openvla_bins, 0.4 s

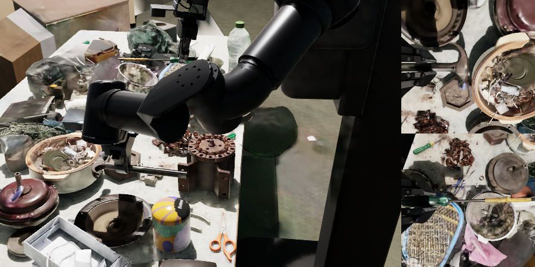R -61 -254 1482, -18 87 47, -21 -50 84, 22. L -196 83 1131, -4 68 73, 17 -71 68, 17. Camera 741, 0 -86 -51

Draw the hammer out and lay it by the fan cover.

128 128 128 128 128 128 0 131 148 139 127 129 130 0
